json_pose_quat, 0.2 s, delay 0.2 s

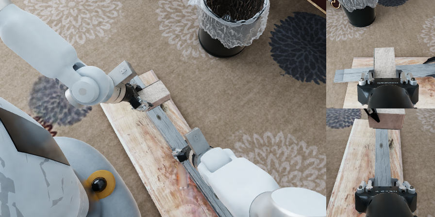R 377 -22 86, 5 49 -87, 99 -10 0, 48. L 379 151 171, 49 -8 -87, -15 -99 1, 59. Camera 156 -204 1128, 23 29 -93, 78 -63 0
{"right": {"position": [0.377, -0.022, 0.086], "rotation": [0.169, -0.718, -0.649, -0.188], "gripper": 0.048}, "left": {"position": [0.379, 0.151, 0.171], "rotation": [0.022, 0.964, -0.071, 0.256], "gripper": 0.059}}

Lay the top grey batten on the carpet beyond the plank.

{"right": {"position": [0.423, -0.029, 0.103], "rotation": [0.170, -0.723, -0.641, -0.192], "gripper": 0.004}, "left": {"rotation": [0.021, 0.964, -0.070, 0.257], "gripper": 0.048}}
